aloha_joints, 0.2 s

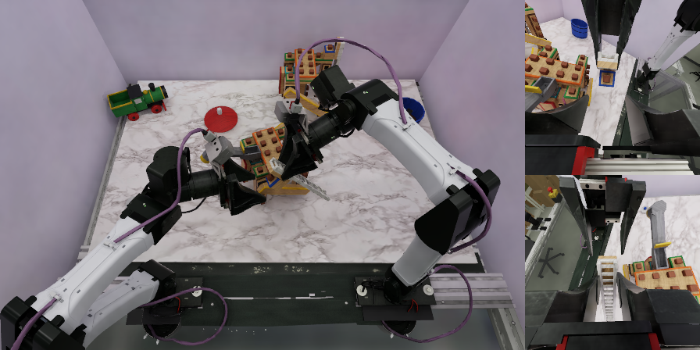R joints 31 100 102 -72 -64 -53, 226 -2 272, -35 84 -41, 93 26 -26, 31. L joints -30 52 37 4 43 -10, 197 60 245, 29 -95 -14, -90 -32 31, 71. Camera -107 49 848, 48 -1 -88, -1 -100 0
[-0.519, 0.907, 0.641, 0.070, 0.758, -0.179, 0.82, 0.549, 1.744, 1.782, -1.262, -1.125, -0.924, 0.36]

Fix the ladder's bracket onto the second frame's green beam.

[-0.523, 0.909, 0.665, 0.109, 0.785, -0.157, 0.83, 0.549, 1.744, 1.782, -1.262, -1.127, -0.923, 0.00]
